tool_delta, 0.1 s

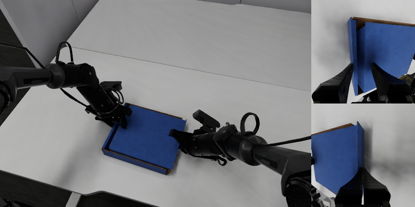R 83 646 303, -41 84 35, 82 51 -27, 0. L -125 629 377, 33 94 -10, 89 -34 -30, 44. Camera 689, 0 81 59, 100 0 0

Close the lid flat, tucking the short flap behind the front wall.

R496490504501499501500 L498506505499499501499
